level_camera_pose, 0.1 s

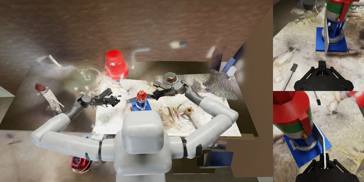R 113 1024 573, -71 68 17, 23 0 97, 3. L -142 1013 525, 82 50 28, 33 0 -95, 0. Camera 1135, -1 86 52, 100 1 0
R528756393429568517523500597003 L464753381582550528533500405000

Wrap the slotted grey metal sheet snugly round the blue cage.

R528756393429569517523500597000 L467754383582550528533500405000
